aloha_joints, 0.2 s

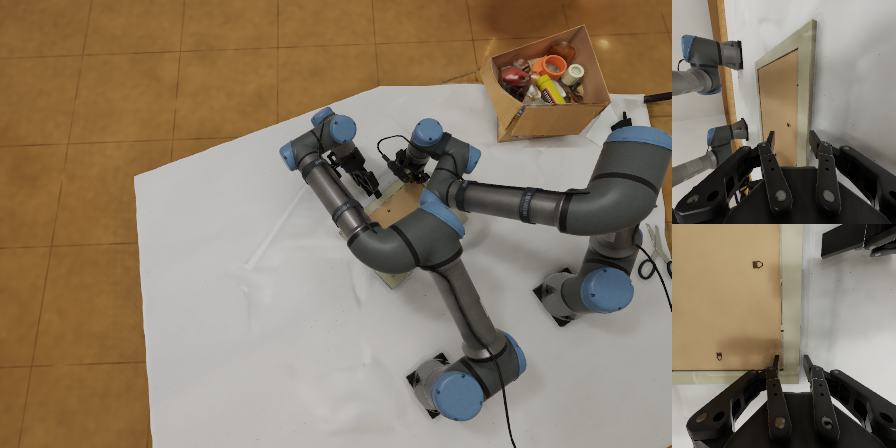R joints -60 -121 -99 -51 91 -71, 606 -60 27, 0 1 -100, 99 17 0, 39. L joints -89 -152 -41 -132 83 -96, 603 86 58, -81 -14 -57, 57 9 -82, 55. Camera 294 414 1265, 23 -13 -96, -53 -85 -1
[-1.558, -2.649, -0.709, -2.309, 1.442, -1.679, 0.63, -1.056, -2.111, -1.722, -0.882, 1.582, -1.239, 0.45]

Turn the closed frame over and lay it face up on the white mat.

[-1.558, -2.649, -0.709, -2.309, 1.442, -1.679, 0.63, -1.056, -2.115, -1.724, -0.875, 1.582, -1.239, 0.44]
